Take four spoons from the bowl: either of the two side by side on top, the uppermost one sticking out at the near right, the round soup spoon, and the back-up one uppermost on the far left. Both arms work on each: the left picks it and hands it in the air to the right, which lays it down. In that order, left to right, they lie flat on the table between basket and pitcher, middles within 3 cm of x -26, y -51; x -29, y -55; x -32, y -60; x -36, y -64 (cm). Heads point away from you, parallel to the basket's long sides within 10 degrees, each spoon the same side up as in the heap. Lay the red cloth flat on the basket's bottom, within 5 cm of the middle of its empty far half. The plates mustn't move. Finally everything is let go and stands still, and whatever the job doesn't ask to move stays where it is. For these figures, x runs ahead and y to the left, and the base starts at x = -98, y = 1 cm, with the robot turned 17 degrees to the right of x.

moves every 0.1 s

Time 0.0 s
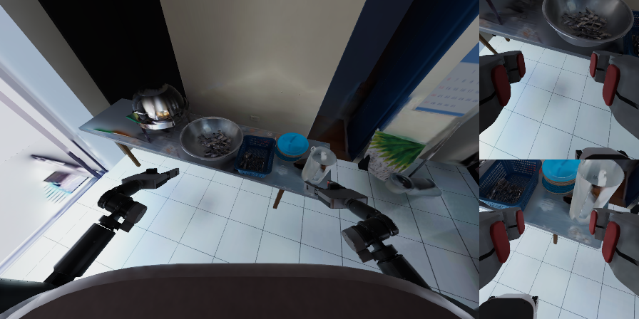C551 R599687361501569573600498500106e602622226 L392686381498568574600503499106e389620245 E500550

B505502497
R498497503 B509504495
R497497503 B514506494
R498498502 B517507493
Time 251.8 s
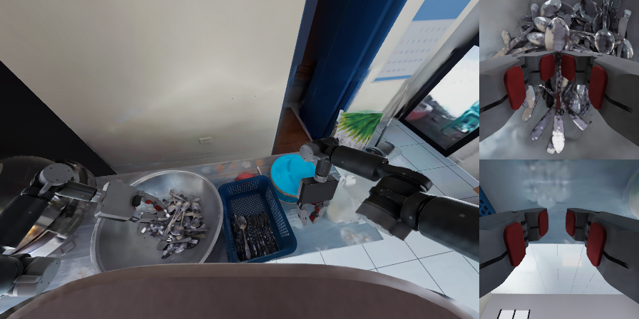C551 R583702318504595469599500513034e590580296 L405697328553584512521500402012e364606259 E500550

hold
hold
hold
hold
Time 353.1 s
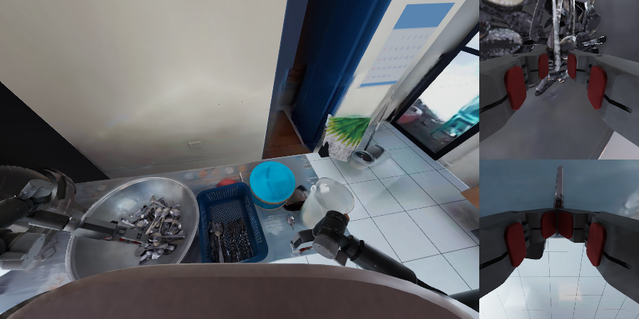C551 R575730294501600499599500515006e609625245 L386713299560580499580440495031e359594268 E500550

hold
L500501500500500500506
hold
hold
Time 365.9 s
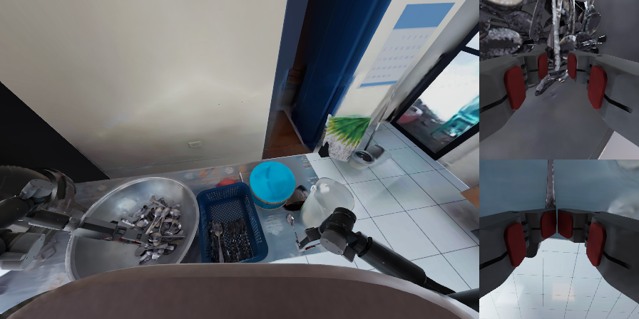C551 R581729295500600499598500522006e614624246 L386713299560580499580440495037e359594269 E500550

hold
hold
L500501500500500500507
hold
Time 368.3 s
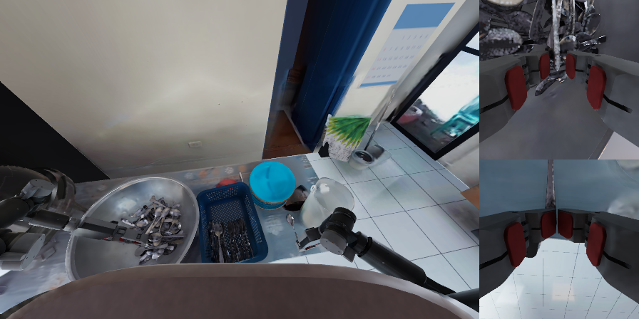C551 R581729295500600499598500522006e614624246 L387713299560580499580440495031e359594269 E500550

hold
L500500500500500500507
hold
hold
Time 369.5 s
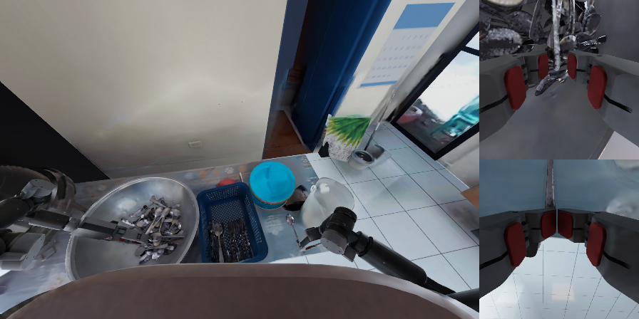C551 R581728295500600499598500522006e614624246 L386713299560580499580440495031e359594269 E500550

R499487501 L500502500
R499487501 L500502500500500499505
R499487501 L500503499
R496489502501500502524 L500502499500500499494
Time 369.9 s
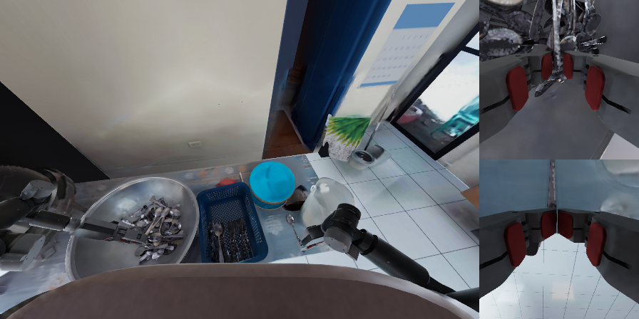C551 R580722296500600499598501522014e614624246 L387713299561580499579439496019e359595268 E500550

R494489503501501502524
R494488503501501502507 L499501500499500500512
R493488504501501502500
R494489503501501502500
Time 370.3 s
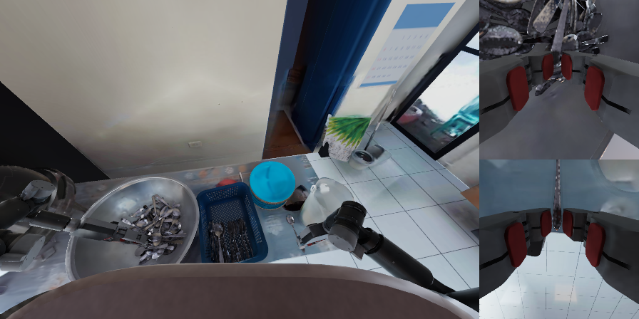C551 R578717297497600501598503520026e614624246 L387713299560580499580440496024e359595268 E500550

R494491503501501502506 L500501500500500499506
R493492503501501502500 L500501500500500499483
R492491505501502503500 L500501501500501499484
R491491505501502503500 L500501500500501499507
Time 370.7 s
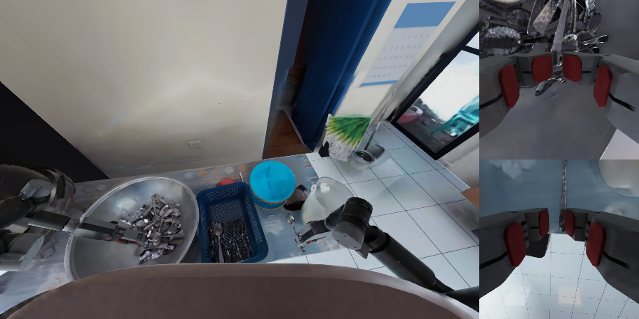C551 R569709292494600502598506519030e607621241 L380709293561579499579439495005e352591263 E500550

R490493506502501503500e500497499 L499503501500500500505e501498499
R490491505502501503500e500493497 L500500500500500500506e502495499
R491491504501502503500e498493497 L500498499e502496498
R490491504501502503500e497493497 L501498500500500500507
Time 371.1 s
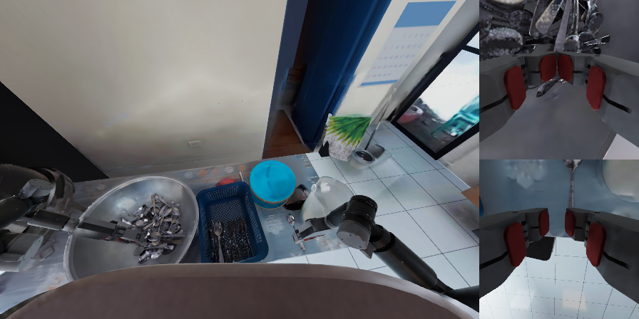C551 R564704294489599504598510517029e606621241 L380709294561580499579439495006e351591263 E500550

R493493503e497493496
R493492503501501503500e497494497 L500498500500500500505
R491491505501501504506e497495497 L500500500500500500505
R491491505501502503500
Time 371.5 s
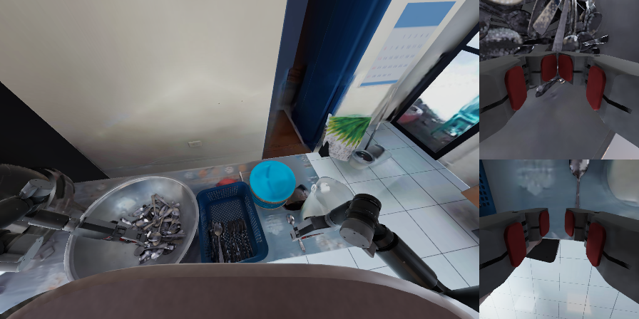C551 R561701296485599506598514515027e605621241 L380709294561579499579439495007e352591263 E500550

R490491504501502503500e496496497
R490491505502501503500e496495497
R490491505502501503500e496496497 L500500500500500500505
R490491505501502503500e495495497 L500500500500500500505
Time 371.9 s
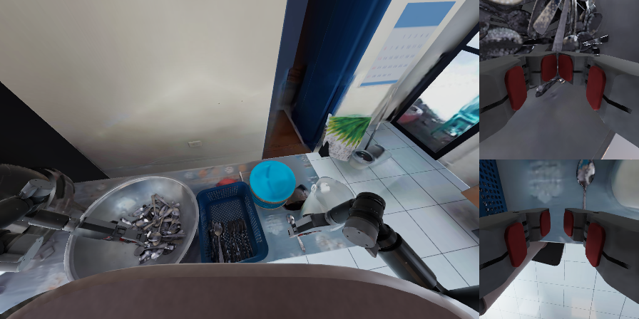C551 R557697298481598509597518513025e603622241 L380709293561579499579439495007e352591263 E500550

R491492504501502503500e496495498 L500500500500500500505
R492492504501501503506e496495496 L500500500500500500505
R491492504501501503500e495495497 L500500500500500500505
R490491505501502503500e495495497 L500500500500500500506
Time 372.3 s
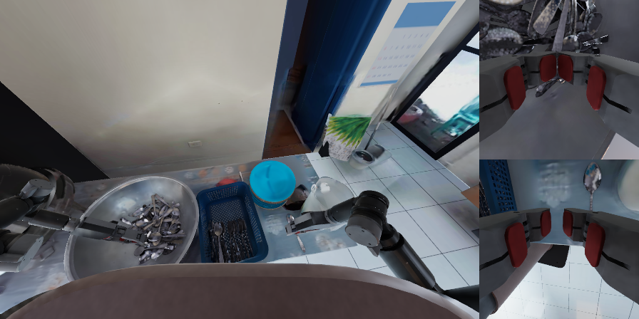C551 R553694300477597510597522512025e601622241 L380709293561579499579439495006e352591263 E500550

R490491505501502503500e495495496 L500500500500500500506
R490491505501502504500e495496496 L500500500500500500505
R490491505501502504500e495496495 L500500500500500500505
R491491504502501503500e495496496 L500500500500500500507
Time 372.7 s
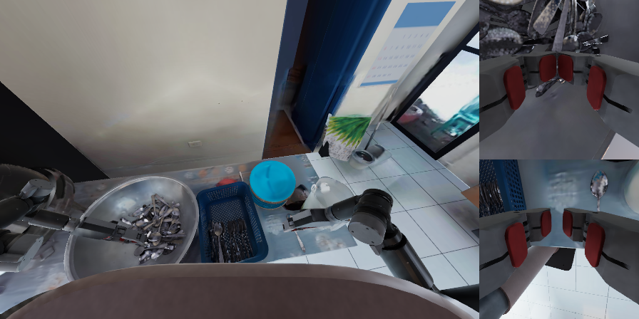C551 R549691302472595513596527509024e599622241 L380709293561579499579439495005e352591263 E500550

R491492504502501502500e496495496 L500500500500500500507
R491493504501501503500e495495497
R490493505501501503500e494495496 L500500500500500500505
R489492505501502503500e493495496 L500500500500500500505
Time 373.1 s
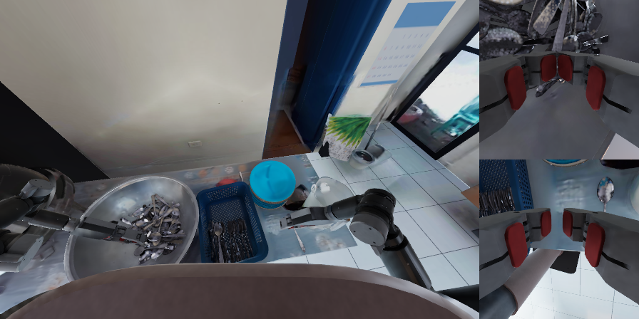C551 R545687304468594515595531508028e596622241 L380709293561579499579439495006e352591263 E500550

R489492505501502503505e494495496 L500500500500500500505
R489493505501502503500e494495495 L500500500500500500506
R489493505501502503500e494495495
R489492505501501504506e494495495
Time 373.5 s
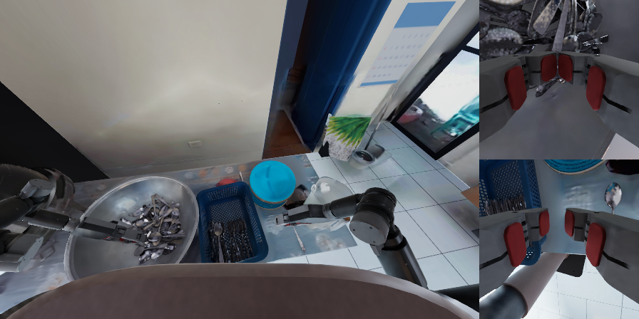C551 R541684306465592518594534506030e594622241 L380709293561579499579439495007e352591263 E500550

R491494504501501503500e495495494 L500500500500500500505
R491495504501502502500e495495494 L500500500500500500505
R489496505501501503500e495495494 L500500500500500500506
R488496505501501503500e494495494 L500500500500500500506
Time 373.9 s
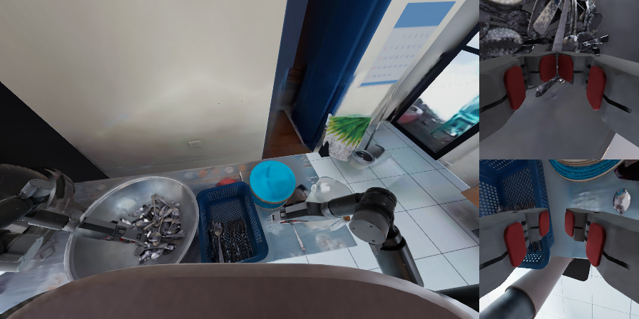C551 R536681308461590520592539505030e591622240 L380709293561579499579439495005e352591263 E500550

R488496505501502503500e494495494
R487495505501502503500e494495494 L500500500500500500506
R488496505501501503506e494495494 L500500500500500500506
R488496505501501503500e495495494
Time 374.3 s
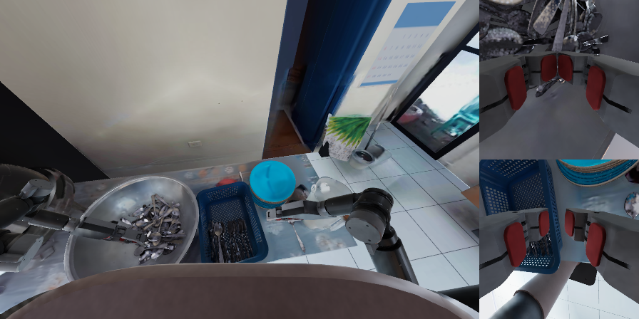C551 R530679311457588523590543504027e588622239 L380709293561579499579439495006e352591263 E500550

R491496504501501502500e496495494 L500501500500500500505
R490497504501501502500e496495494 L500500499500500500506
R488498505501502503500e495495493 L500500499500500500505
R488497505501502503500e495495493 L500500500500500500505
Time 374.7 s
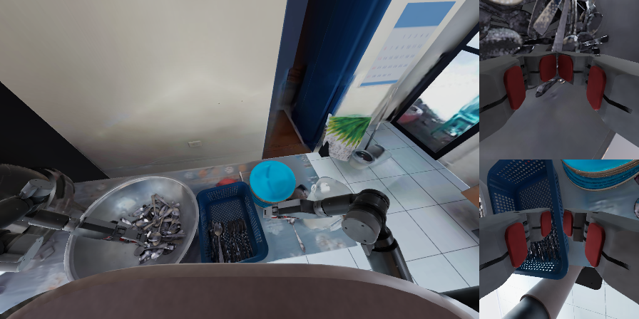C551 R526678313455586525589546503025e586622238 L380709294561579499579439495005e352591263 E500550

R488497505501501503500e495495495 L500500500500500500505
R487497506501501503500e496494495 L500500500500500500505
R487497505501501503500e497495495 L500500500500500500505
R488497505501501502500e498495495
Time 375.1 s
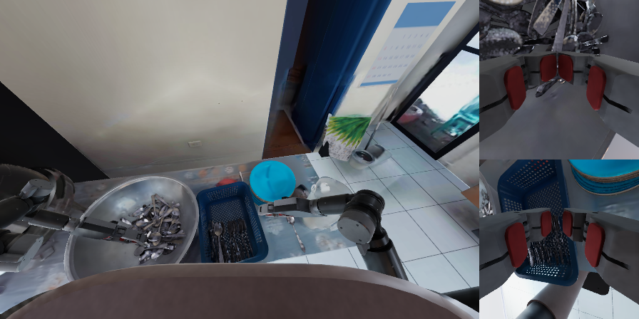C551 R521677315451583527587550502027e583622237 L380709294561579499579439495006e352591263 E500550

R490498504501502502505e499495496 L500500500500500500505
R489498505501502503500e499495495 L500500500500500500506
R488498505501501503500e499495496 L500500500500500500505
R487497505501501503506e499494497
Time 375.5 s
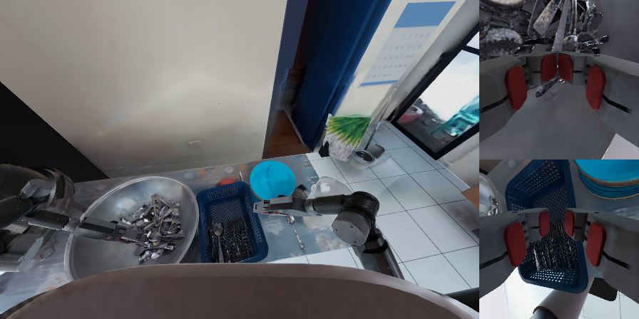C551 R516676318449580530585553501030e582622236 L380709294561579499579439495006e352591263 E500550

R488498505e499495497 L500500500500500500505
R488498505501501502500e500495497 L500500500500500500505
R488497506501502503500e501495495 L500500500500500500505
R488497505501502503500e501495496 L500500500500500500505
